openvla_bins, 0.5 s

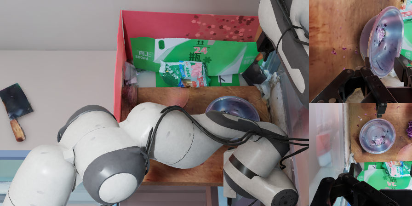R 319 -109 944, 0 48 88, -100 -2 1, 87. L 278 135 1201, -7 -27 96, -3 -96 -27, 43. Camera 1227, 0 -55 -84

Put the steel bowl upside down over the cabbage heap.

128 128 128 128 128 128 254 125 124 154 128 128 128 124
